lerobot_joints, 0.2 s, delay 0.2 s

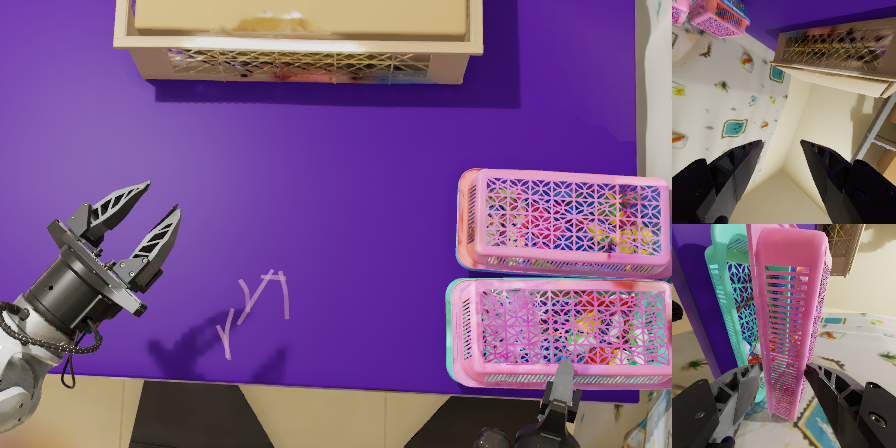R joints -116 -29 38 -115 -18 56 -41, 252 -296 106, 86 -20 -46, 49 7 87, 51. L joints 114 -16 -56 -111 115 45 8, 357 189 279, 83 -55 6, 54 79 -29, 45. Camera 133 -36 1343, 21 3 -98, 15 -99 0
{"right_j1.pos": -116.5, "right_j2.pos": -28.6, "right_j3.pos": 38.3, "right_j4.pos": -114.9, "right_j5.pos": -17.5, "right_j6.pos": 55.7, "right_j7.pos": -41.4, "right_grip.pos": 64, "left_j1.pos": 113.9, "left_j2.pos": -16.1, "left_j3.pos": -56.3, "left_j4.pos": -111.0, "left_j5.pos": 114.6, "left_j6.pos": 45.4, "left_j7.pos": 8.0, "left_grip.pos": 57}

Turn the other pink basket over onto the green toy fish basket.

{"right_j1.pos": -114.7, "right_j2.pos": -33.8, "right_j3.pos": 37.1, "right_j4.pos": -108.4, "right_j5.pos": -19.1, "right_j6.pos": 53.5, "right_j7.pos": -42.4, "right_grip.pos": 46, "left_j1.pos": 113.9, "left_j2.pos": -16.1, "left_j3.pos": -56.3, "left_j4.pos": -111.0, "left_j5.pos": 114.6, "left_j6.pos": 45.4, "left_j7.pos": 8.1, "left_grip.pos": 58}
